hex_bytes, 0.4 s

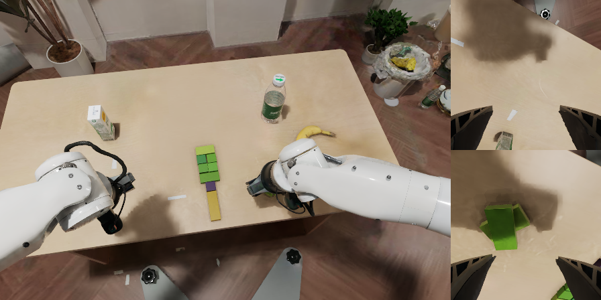R 105 714 302, -17 94 31, -88 0 -48, 65. L -269 640 224, -20 94 28, -82 0 -57, 70. Camera 772, 1 88 48, 100 -1 0

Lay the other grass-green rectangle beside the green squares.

88E7548027CE8157702D08008008008008008001E5
